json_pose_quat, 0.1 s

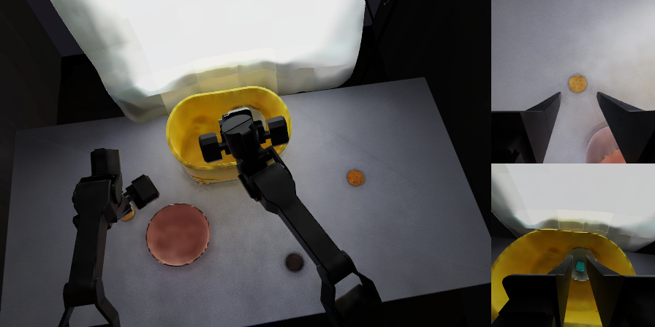R 607 -21 192, 86 6 -51, 11 -99 7, 19. L 478 278 61, 21 11 -97, 48 -88 0, 56. Camera 149 20 996, 41 -5 -91, -12 -99 0
{"right": {"position": [0.607, -0.021, 0.192], "rotation": [0.004, 0.867, 0.067, 0.493], "gripper": 0.019}, "left": {"position": [0.478, 0.278, 0.061], "rotation": [0.029, -0.962, -0.245, -0.115], "gripper": 0.056}}

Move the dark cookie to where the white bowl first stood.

{"right": {"position": [0.555, -0.036, 0.221], "rotation": [0.017, 0.876, 0.091, 0.473], "gripper": 0.020}}
